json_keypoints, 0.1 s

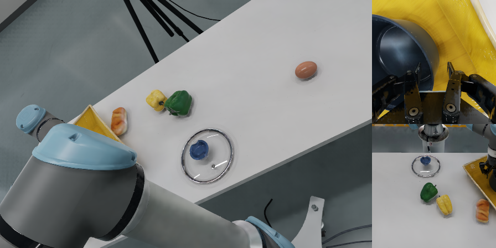R 311 548 84, -8 16 -98, 40 -90 -17, 46. Camera 150 -250 760, 34 54 -77, 22 -84 -50
{"arm": {"points": [320.1, 529.2, 202.2, 297.8, 577.8, 89.7, 324.3, 518.0, 78.2]}}

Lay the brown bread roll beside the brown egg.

{"arm": {"points": [325.1, 524.6, 223.9, 295.1, 592.6, 115.5, 336.1, 495.4, 96.2]}}
